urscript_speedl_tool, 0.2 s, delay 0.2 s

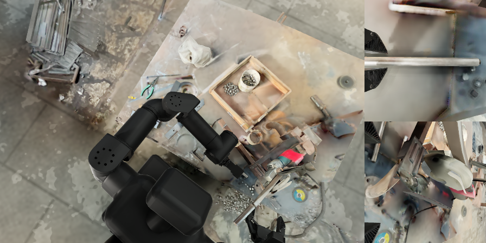R 368 1042 -138, 38 56 73, 89 -1 -46, 108. L 218 1240 91, 26 96 6, -64 22 -74, 24. Camera 1273, 0 98 22, 100 0 0

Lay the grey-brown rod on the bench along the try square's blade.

speedl(in_tool([0.000, 0.000, 0.000, 0.00, 0.00, 0.00]), a=5) # right
rq_move(0) # right
speedl(in_tool([-0.004, -0.001, 0.024, 0.00, 0.00, 0.00]), a=5) # left
rq_move(201) # left
